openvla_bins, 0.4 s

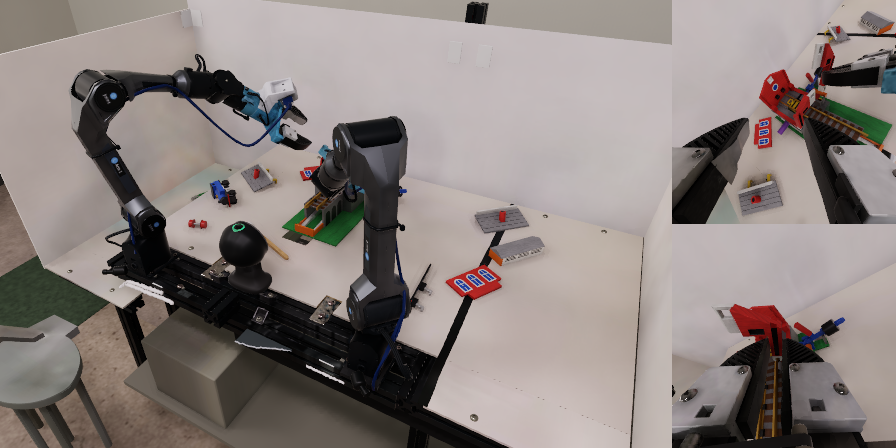R 56 -141 1174, 29 -23 93, 76 65 -7, 16. L -82 -233 1192, 73 28 63, 16 82 -56, 69. Camera 840, 0 -82 -57

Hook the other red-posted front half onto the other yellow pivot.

128 134 133 128 127 130 0 128 128 128 128 128 128 191
